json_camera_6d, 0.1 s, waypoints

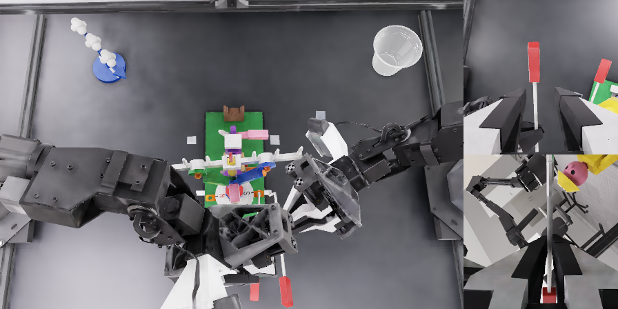R 73 109 587, -80 56 21, 56 56 62, 3. L 37 140 505, 55 55 63, -84 38 40, 23. Camera 800, -1 -29 -96
{"right": {"position": [0.073, 0.109, 0.587], "rotation": [-0.231, -0.607, 0.760, 0.556, 0.559, 0.616], "gripper": 0.003}, "left": {"position": [0.037, 0.140, 0.505], "rotation": [0.015, 0.744, -0.668, -0.837, 0.375, 0.398], "gripper": 0.023}}

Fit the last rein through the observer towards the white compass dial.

{"right": {"position": [0.072, 0.108, 0.587], "rotation": [-0.231, -0.608, 0.760, 0.555, 0.558, 0.616], "gripper": 0.000}, "left": {"position": [0.038, 0.140, 0.502], "rotation": [0.018, 0.728, -0.685, -0.832, 0.390, 0.393], "gripper": 0.023}}
